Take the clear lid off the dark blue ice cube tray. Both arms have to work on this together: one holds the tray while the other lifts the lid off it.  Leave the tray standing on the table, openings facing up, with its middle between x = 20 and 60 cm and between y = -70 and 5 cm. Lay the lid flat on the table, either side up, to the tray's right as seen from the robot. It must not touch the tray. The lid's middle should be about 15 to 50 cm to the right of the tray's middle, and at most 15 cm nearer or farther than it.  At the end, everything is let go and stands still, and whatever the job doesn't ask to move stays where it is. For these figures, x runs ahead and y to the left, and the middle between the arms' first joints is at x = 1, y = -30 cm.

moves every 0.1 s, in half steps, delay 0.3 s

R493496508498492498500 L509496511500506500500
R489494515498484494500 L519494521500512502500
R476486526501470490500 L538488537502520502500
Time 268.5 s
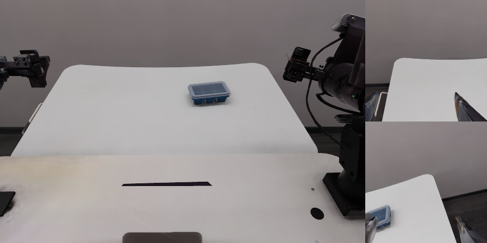C542 R568560367503527596597521491088 L424554359511522597599493491088

R466476534503460488500 L547480545504526504500
R459478537503454486500 L555480550508530505500
R459482539505454486500 L559482548510532503500
R461490537505454486500 L559490546510530503500
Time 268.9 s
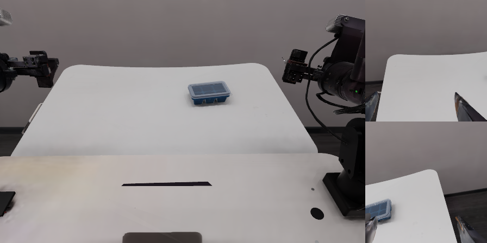C542 R567562369495532594598518499088 L428557363518528594598492484088

R461494537505456484500 L559492544510530503500
R461498535505454484500 L559500540508530505500
R464502534503456484500 L562504536508530505500
R464504532503454486500 L562510534506530504500
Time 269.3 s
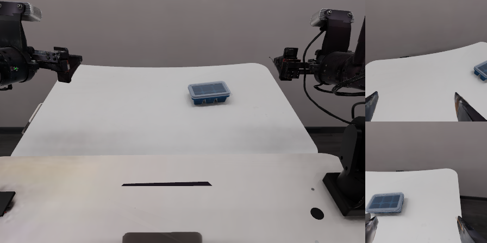C542 R561562376472537589596513525088 L438559371535529589594494466088

R466510530501456486500 L560514532506530502500
R464514526501454486500 L558516530504530502500
R464518524499454486500 L560518528504532504500
R463522519497454488500 L560522526504532504500
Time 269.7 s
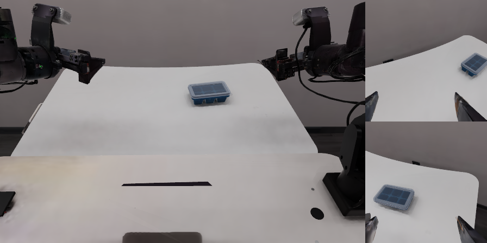C542 R555565382454541578587506549088 L448563378549531581586496449088

R463524517497454488500 L560528524504532504500
R463526515497454488500 L559528522502530504500
R463526513497456488500 L559528520502530504500
R463526511495456490500 L559530518502530504500
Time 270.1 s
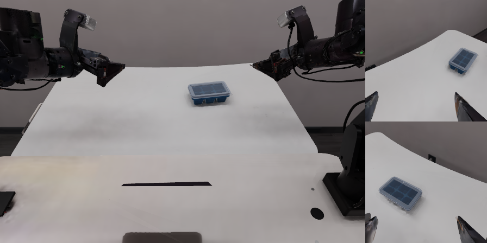C542 R550568388439547563572500569088 L459568383563533570575497434088

R463526511495454490500 L559536516500532504500
R463528509495454492500 L559536514500532504500
R461528507495454492500 L559538512498532504500
R462526505493454491500 L560538508498532504500
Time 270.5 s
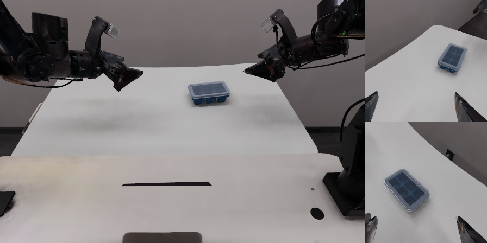C542 R545573393430555545552497585088 L470574388574534558562498422088

R462526503493456491500 L558540508498532504500
R464526502493456491500 L558540506498532504500
R468528502493460489500 L556536506498530504500
R480518497495472492500 L538524501498522504500
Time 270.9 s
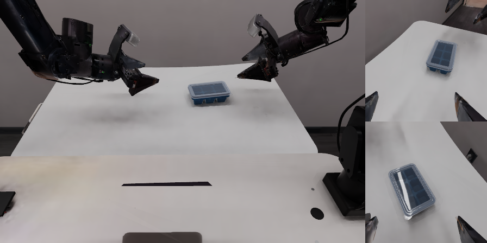C542 R539579397425562524527496596088 L480581392583536543546499411088

R482514493494476494500 L530520496498518504500
R482512495494478496500 L530518498498516502500
R482512497494478496500 L530518498498518502500
R484510493492482495500 L526516496498516502500
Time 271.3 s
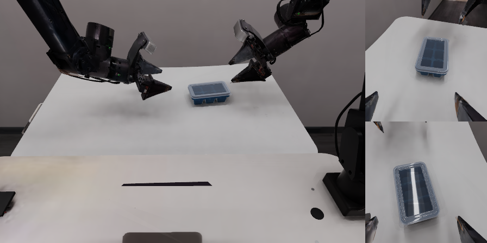C542 R534583400426567506506498600088 L489587394587539530533499406088

R491506491494488498500 L516510495498512500500
R491504491494490498500 L514508495498510500500
R490504493494490500500 L514506495498510500500
R488504493496490500500 L516506495498510500500
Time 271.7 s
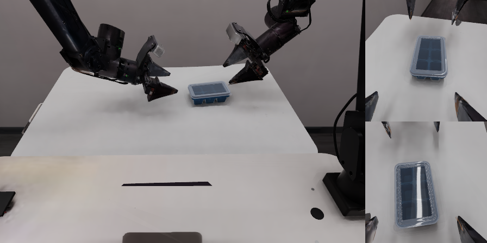C542 R532586401428569497494499600088 L494590395589540522525498403088

R489504491494490498500 L517508493498510500500
R489504491494490498500 L516508495498510500500
R491502491496492500500 L512504495498508500500
R495500490496496500500 L507502492
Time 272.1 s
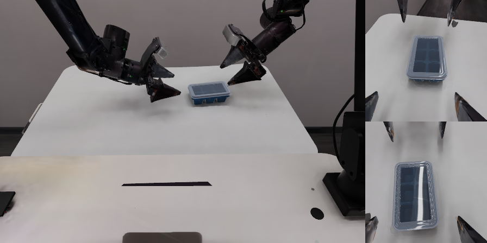C542 R531587401429570492489500599088 L496592395589541519521498402088

R499498492 L503500492
R497496492 L502498494
R497496492 L502498494
R497496492 L502498494
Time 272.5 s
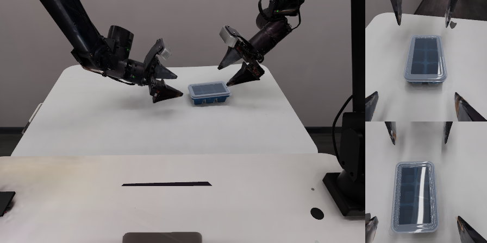C542 R530588401431571490485500599088 L498593395590541516519498402088

R497496492 L502498494
R497496492 L502498494
R496496494 L500500496
R498496498 L500500498
hold
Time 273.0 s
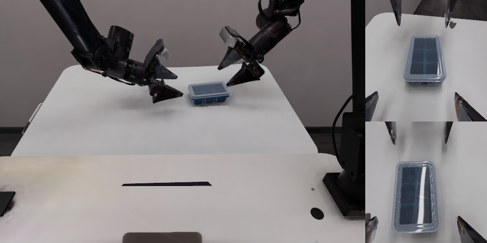C542 R530588401431572489485501599088 L498593395590541515518497402088

hold
hold
hold
R480506495500498502500 L516508499
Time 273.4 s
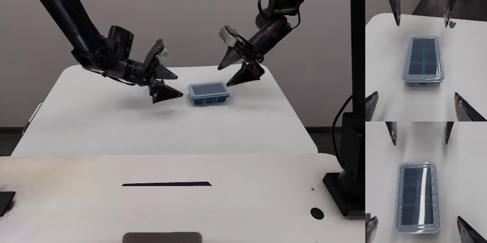C542 R529588400431571488485502599088 L498593395590541515517497402088

R463512489 L532518500
R447524484500496502500 L544530503500496500500
R441532486498496502500 L548538507500494500500
R451536491 L537540511502494500500
R461542491 L529538512
R476534496 L515530511
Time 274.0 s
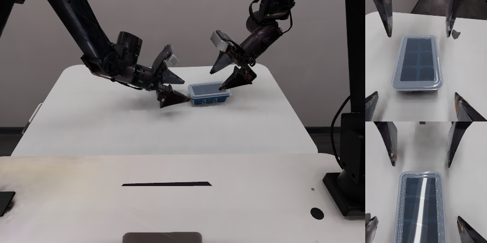C542 R523591398431571486482501598088 L504597394590541513516497401088

R486528501 L509522509
R492518501 L505514508
R496512500 L502514504
R496506498500502502460 L498512502
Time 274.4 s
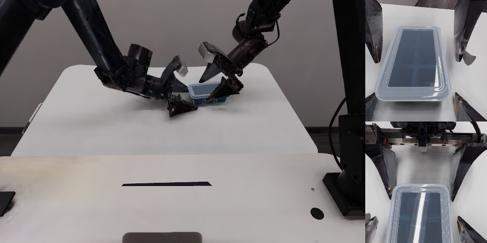C542 R516597397432571485481502598088 L509604395590541514517497401088

R498504498500502502460 L498510500496496504500
R498502498498502502460 L498510500496496504460
R498502500498500502460 L496510500496496504460
R498502500498500502460 L496512498496496504460
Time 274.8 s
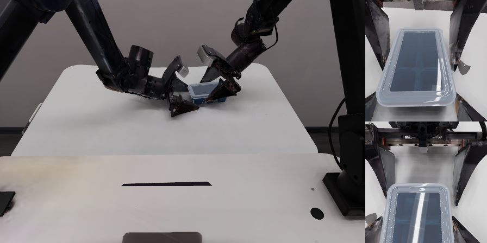C542 R516599397431571486481502598072 L510605396591539515517499401088

R498502496498500500460 L496512500496496504460
R498502494 L496512500496496504460
R498502494 L496512500496496504460
R498496494 L496512500496496504460
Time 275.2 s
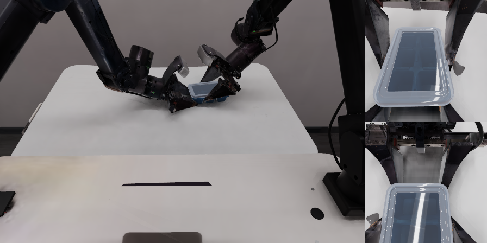C542 R516599397431571486481501598069 L510605395591539515516499401053

R498488494 L496512500496496504490
R498478496 L496512502496496504490
R498470494 L496512502498496504490
R496462496 L494510502498496504490
R494456498 L494510504500496504490
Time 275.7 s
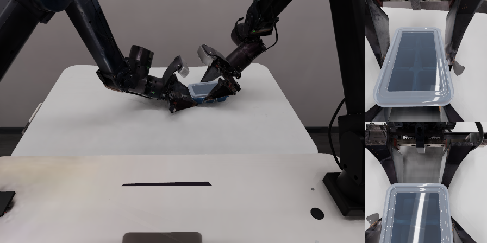C542 R516599397432572486482501598069 L510604395591539514516498401053

R496462500 L494512504498496504490
R498478502 L494512504498494504490
R502480504 L494510504498494504490
R504480506 L492510503500496504490
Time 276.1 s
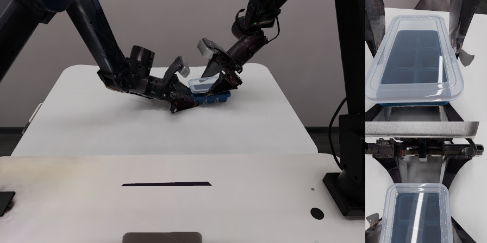C542 R516594396432572485482503598069 L511604395591539514516498401053

R506476506 L492512503500496504490
R506476506 L492512503500496504490
R504478504 L494510504498496504490
R502484504 L494510504498496504490
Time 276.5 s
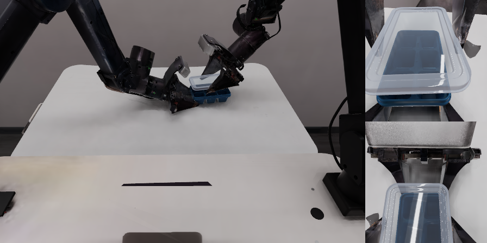C542 R516591396432572484481504598069 L511604395591539514516498401053

R500488504 L494510504498496504490
R500490504 L492510503498496504490
R500490506 L494510504498496504490
R500490506 L494510502
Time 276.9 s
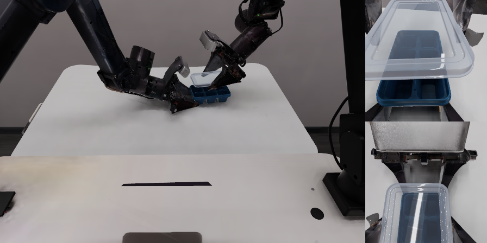C542 R517590396432572484481504598069 L511604395591539514516498401053

R498490506 L494510502
R498490504 L494510502
R498492504 L494510502
R498492504 L494510502
R498492504 L496510502
R498492504 L496510502
R498492504 L496510502
R500492504 L496510502
R500496504 L496510502
L496510502
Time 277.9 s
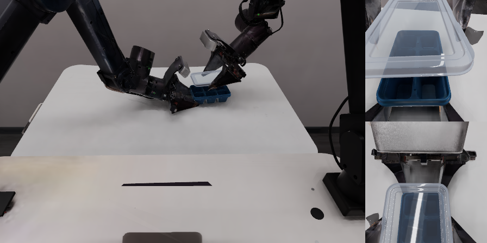C542 R517589396432572484481504598069 L511604395591539514516498401053

L494510502
L494510502
R526496502502502502490 L494508502500496504536
R550494501502504502490 L496508502500496504536
R572500501500508500490 L494508502498496504531
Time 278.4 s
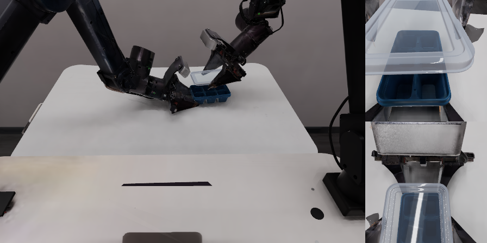C542 R517588397431571485481503598069 L511604395591539514516498401053

R578506499498508500490 L494508506498496504511
R571510495498506500490 L492506505498496504500
R569516495498506500490 L488504505498496504500
R569522493498506500490 L484502503498496504500
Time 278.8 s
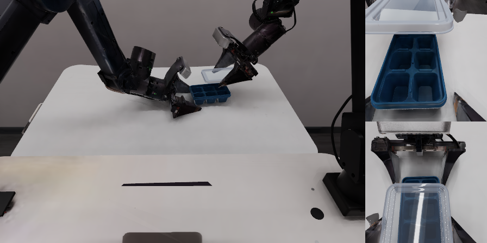C542 R527588398430571489486501599069 L511604394591539513515499401086

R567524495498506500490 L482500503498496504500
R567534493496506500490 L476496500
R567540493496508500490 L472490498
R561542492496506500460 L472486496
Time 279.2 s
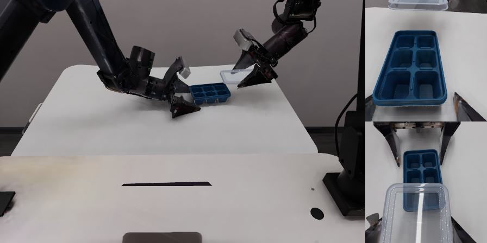C542 R540589399429571493491500600069 L510604394591539514516499401087

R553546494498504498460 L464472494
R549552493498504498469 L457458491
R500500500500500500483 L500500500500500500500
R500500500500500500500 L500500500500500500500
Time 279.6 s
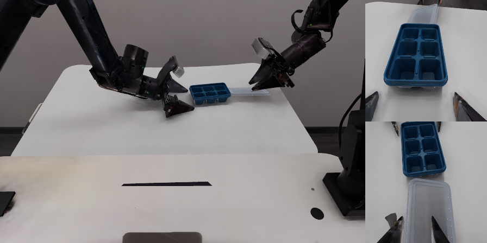C542 R552595399429570497496501600024 L505604394589542516519497402087

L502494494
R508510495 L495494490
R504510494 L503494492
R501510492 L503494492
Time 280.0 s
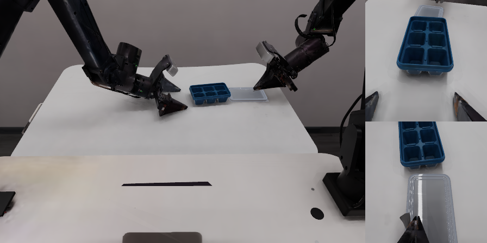C542 R554597399428570499497499600000 L500604395588545518522497403087

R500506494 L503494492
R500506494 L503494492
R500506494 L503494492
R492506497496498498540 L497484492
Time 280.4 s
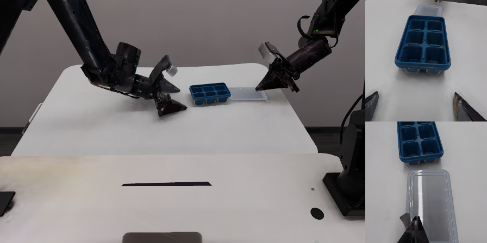C542 R555598399428569499498499600000 L500604394587545518522496403087

R484506501496498498540 L491476491
R476510506494498498540 L486460493
R473512508494500496540 L484446495502504496500
R475514508494500496540 L486434499507506492500
R477516508494500496530 L490430501509506491500
R486520505494500496513 L496440500509508493500
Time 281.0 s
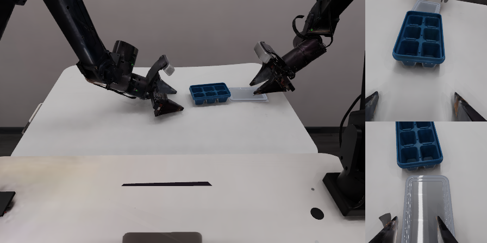C542 R552598400428570498497500600050 L497603392586548517524492403087

R492522501494500496500 L500450500509508493500
R498526498 L506462498509508493500
R502528498 L508470499509508493500
R502530496 L510474503511506493500
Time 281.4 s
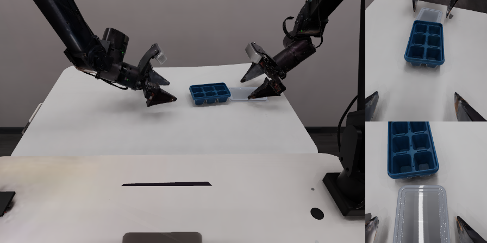C542 R548600402428570496496501600086 L493596393586548518525491404087

R502530496 L510472503511506491500
R502526496 L512472505511506491500
R504524494 L512470507511506491500
R504524494 L512470507511506491500
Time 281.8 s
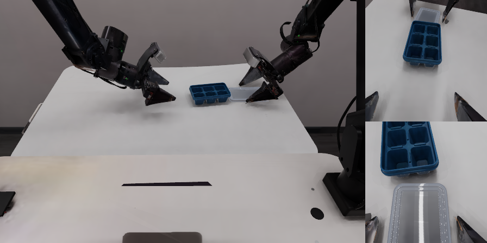C542 R547603403429570496496502600086 L492595392586549517525491403087

R505526492496500494500 L512470507511506491500
R507524490497500492500 L512470507511506491500
R509522491495500492500 L512470507511506491500
R509522489493500489460 L512470507511506491500
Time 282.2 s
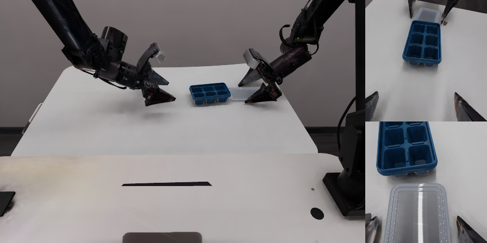C542 R547604403427568497496501600086 L492595392586548517525491403087

R509522489495498490460 L510476505509506493500
R509524487493498489460 L506484502506504496500
R509524487493498489460 L502492500
R509516487493500489460 L502496500
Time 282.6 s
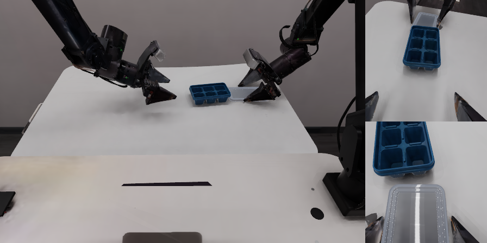C542 R546604404427568498497499600071 L493593392587546517523493403087

R509510487493500489460
R509502487493498489490
R509498487493498489490
R509494489495500492490
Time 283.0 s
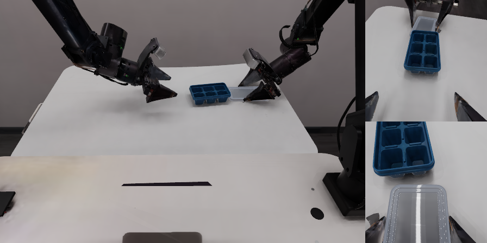C542 R546604404427568498497500600069 L493592393588545517522494403087

R506494494496500494490
R504490496
R504488496
R504484496
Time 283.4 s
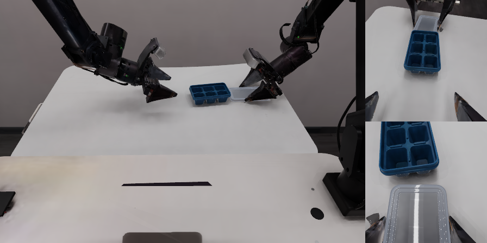C542 R547603402428570496496502600069 L493592393588545517522494403087

R504490498
R504496498
R504502496
R504502496
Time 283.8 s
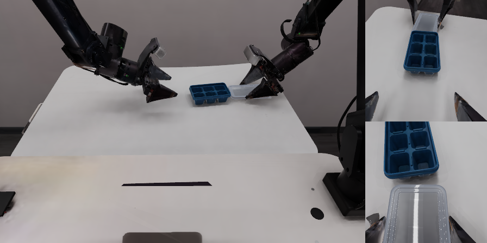C542 R547601402428570495496503600069 L494592393588544517522495402087

R504502496
R504502496
R504502496
R504502496
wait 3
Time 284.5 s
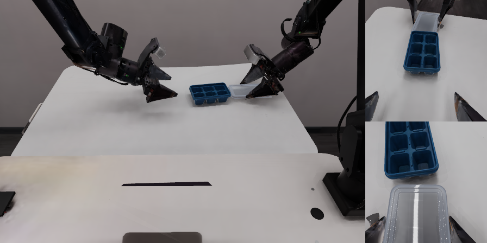C542 R547601402429570495496503600069 L494592392588544517521495402087

hold
hold
R514502501
R530502500500502500490
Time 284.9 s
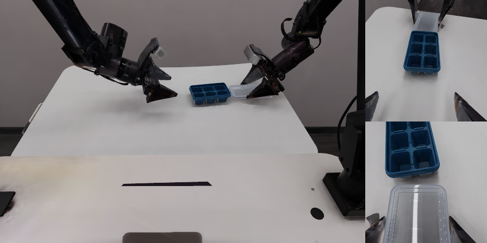C542 R548601402430571495496503600069 L494592392588544517521495402087

R548506499
R562512496502504500490
R557518494
R548522495
R530524496
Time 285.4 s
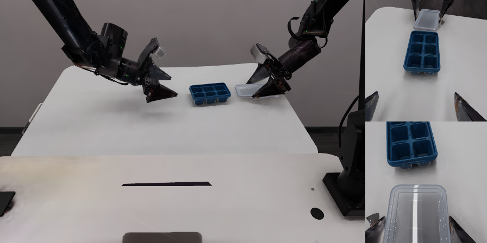C542 R553600402430571497498503600069 L494592392588544517521495402087

R516524495
R506522496
R504522498
R502522498
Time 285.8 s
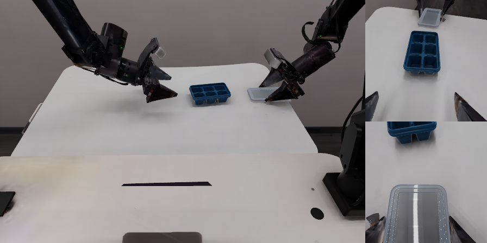C542 R562603402429571498500503600069 L494592392588544517521495402087

R504522496
R506522496498500494490
R506522496498500494490
R506522494496498494520
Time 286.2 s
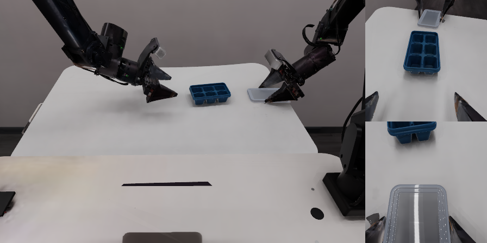C542 R562604402428569499500502600069 L494592392588544517521495402087

R508522495497498492520
R508522495497498492517
R508522497497498492500
R508516497497498492500
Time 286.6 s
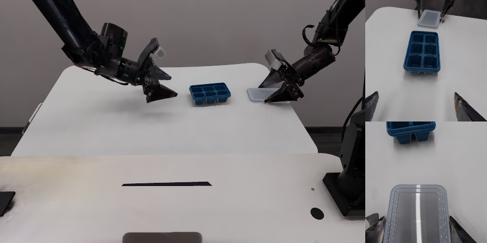C542 R562604402427568499500502600077 L494592392588544517521495402087

R508510497499498492500
R510494497498498494500
R510476497498498494500
R514452497
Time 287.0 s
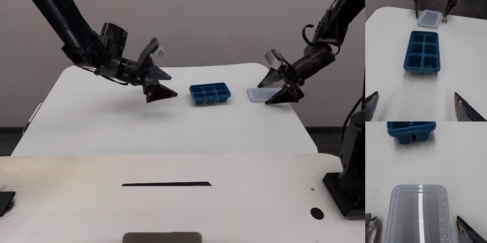C542 R562604402427569499500502600086 L494592392588544517521495402087

R518436501
R522434500
R522436498
R512460497
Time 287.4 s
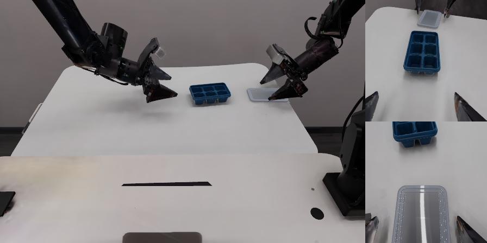C542 R563598402429571497499503600087 L494592392588544517521495402087

R504484498
hold
hold
hold
